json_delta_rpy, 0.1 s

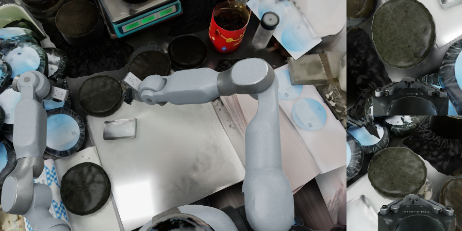R 619 -22 101, 48 33 -82, 58 -82 1, 0. L 722 181 101, 29 -22 -93, -69 62 -36, 0. Camera 78 -15 1277, 30 -13 -95, -40 -92 0

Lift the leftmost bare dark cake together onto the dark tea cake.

{"right": {"position": {"x": 1.9, "y": -1.6, "z": -0.2}}, "left": {"position": {"x": 1.7, "y": -0.8, "z": -1.5}}}
